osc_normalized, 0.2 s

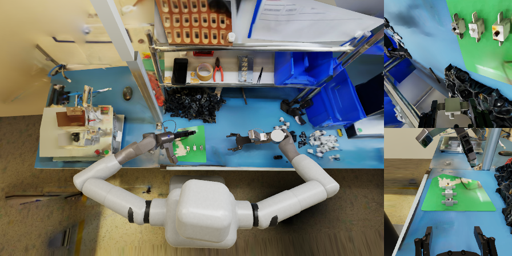R 354 -170 99, -8 94 -35, 100 8 0, 69. L 403 55 131, 39 -71 -59, 22 69 -69, 51. Camera 72 30 1203, 32 1 -95, 3 -100 -1

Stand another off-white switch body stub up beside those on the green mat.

[0.000, 0.000, 0.000, 0.000, 0.000, 0.000, -0.98, -0.108, 0.044, -0.010, 0.185, -0.203, -0.260, 0.70]
